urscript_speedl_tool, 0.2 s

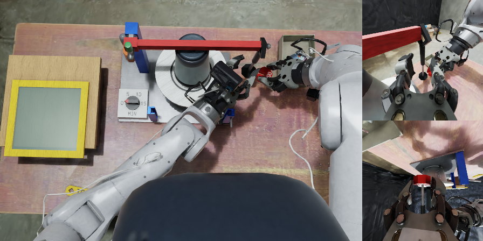R 243 933 295, -52 82 23, -41 0 -91, 43. L 170 825 285, 66 0 75, 75 0 -66, 39. Camera 1067, 0 98 17, 100 0 0

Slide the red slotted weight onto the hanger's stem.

speedl(in_tool([0.000, 0.003, 0.003, 0.00, 0.00, 0.00]), a=5) # right
rq_move(255) # right
speedl(in_tool([0.004, 0.003, 0.058, 0.00, 0.00, 0.00]), a=5) # left
rq_move(171) # left
